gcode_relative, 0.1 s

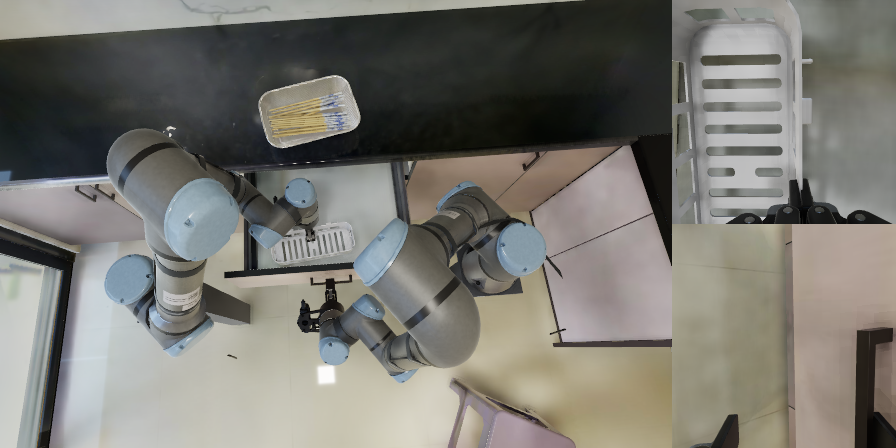R -14 1 -179, 59 0 -81, 81 -1 59, 87. L 186 55 -105, 0 0 -100, 99 11 0, 3. Camera -187 -16 1095, 30 -1 -95, -8 -100 -1

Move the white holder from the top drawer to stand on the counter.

T1 G91 G1 X0.0 Y0.0 Z0.0 A0.0 B0.0 C0.0 S87.6
T2 G91 G1 X0.1 Y-0.3 Z24.6 A0.0 B0.0 C0.0 S0.0
